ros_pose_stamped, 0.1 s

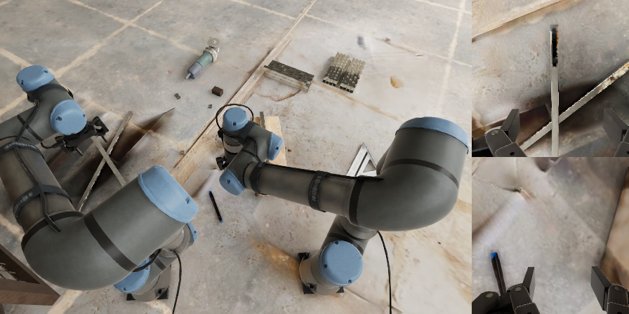R 372 -7 126, 0 0 -100, 23 -97 0, 58. L 391 487 271, 0 0 -100, -62 79 0, 83. Camera -115 11 1007, 53 -2 -85, -3 -100 1
right_pose: {position: {x: 0.3719, y: -0.0066, z: 0.1259}, orientation: {x: 0.993, y: 0.116, z: -0.001, w: 0.001}}
right_gripper: {position: 0.0581}
left_pose: {position: {x: 0.3913, y: 0.4871, z: 0.2712}, orientation: {x: 0.325, y: -0.946, z: 0.001, w: 0.001}}
left_gripper: {position: 0.0826}

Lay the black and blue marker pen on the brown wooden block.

right_pose: {position: {x: 0.3121, y: 0.0379, z: 0.0996}, orientation: {x: 0.989, y: 0.151, z: -0.001, w: 0.001}}
right_gripper: {position: 0.0651}
left_pose: {position: {x: 0.3914, y: 0.4871, z: 0.2713}, orientation: {x: 0.326, y: -0.945, z: 0.001, w: 0.001}}
